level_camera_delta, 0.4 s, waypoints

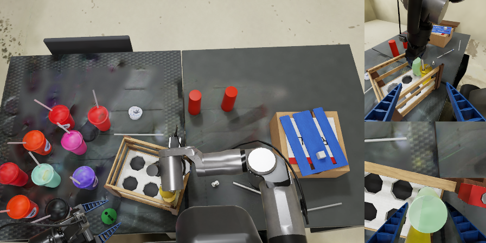R -36 1175 297, 0 96 27, 100 1 -4, 65. L -222 992 109, 78 34 52, 56 0 -83, 75. Camera 1308, -1 92 38, 100 1 0

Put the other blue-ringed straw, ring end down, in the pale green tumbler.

R504448487499495499499 L500500500500500500501
